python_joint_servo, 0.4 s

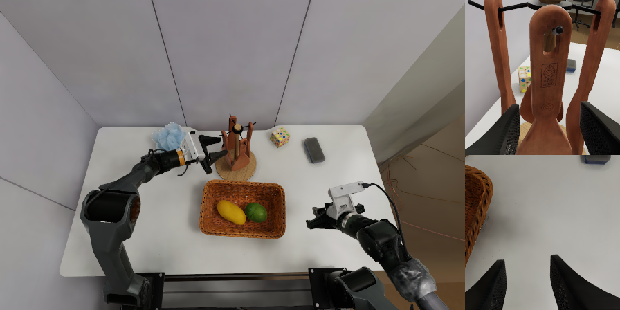R joints 15 49 -30 -3 45 4, 201 -247 200, 49 14 -86, 26 -96 0, 35. L joints -9 115 -63 74 -64 -42, 424 57 195, 38 -90 -21, -92 -39 3, 50. Camera 20 33 915, 46 -2 -89, -3 -100 1
right.servo_j([0.264, 0.852, -0.524, -0.052, 0.785, 0.064])
right.gripper.move(0.035)
left.servo_j([-0.162, 2.015, -1.094, 1.287, -1.110, -0.741])
left.gripper.move(0.050)

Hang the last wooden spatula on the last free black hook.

right.gripper.move(0.034)
left.servo_j([-0.111, 1.943, -1.008, 1.307, -1.116, -0.731])
